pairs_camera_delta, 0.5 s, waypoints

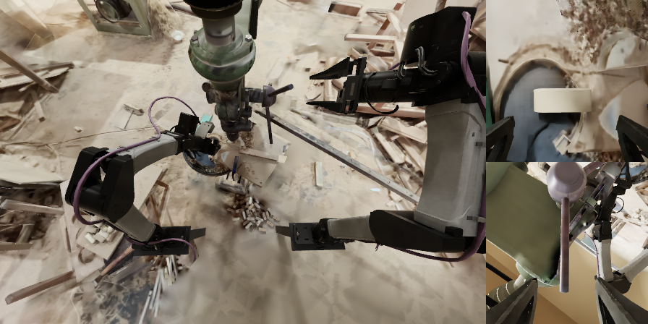R 164 -165 378, -86 -16 49, -3 96 26, 49. L -151 -81 762, 37 -3 93, 88 31 -35, 87. Camera 731, 1 -35 -94

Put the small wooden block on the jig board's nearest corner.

R: rotation rx=-0.1 ry=+0.0 rz=+0.0 grip=+1 | L: position x=+7 y=-3 z=+31 rotation rx=+0.4 ry=+0.0 rz=+0.6 grip=+1
